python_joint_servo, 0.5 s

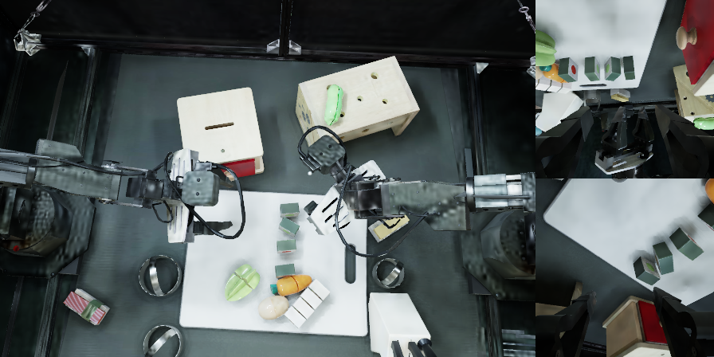R joints -3 -3 32 -20 40 58, 59 -85 106, 23 35 -91, -70 71 10, 61. L joints 4 -16 49 13 7 -8, 34 90 144, 7 -75 -66, 100 2 7, 61. Camera -150 17 903, 29 0 -96, 5 -100 1
right.servo_j([-0.055, -0.046, 0.552, -0.349, 0.690, 1.013])
right.gripper.move(0.061)
left.servo_j([0.063, -0.285, 0.861, 0.227, 0.130, -0.145])
left.gripper.move(0.061)

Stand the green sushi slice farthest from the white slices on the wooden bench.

right.servo_j([-0.131, 0.249, 0.115, -0.086, 1.093, 1.200])
left.servo_j([0.029, -0.476, 0.926, 0.209, 0.257, -0.141])
